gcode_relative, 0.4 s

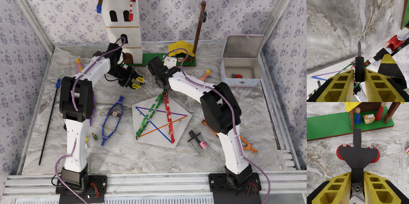R 467 -61 73, 62 -16 -77, -22 -97 2, 18. L 440 72 75, -4 -73 -68, 60 -56 56, 14. Camera -152 2 953, 49 1 -87, -1 -100 -2

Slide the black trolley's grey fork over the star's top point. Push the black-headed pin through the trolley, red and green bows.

T1 G91 G1 X-8.3 Y1.1 Z-1.1 A0.1 B0.0 C-0.4 S0.0
T2 G91 G1 X-7.0 Y-9.1 Z2.2 A-2.9 B3.6 C0.1 S0.0
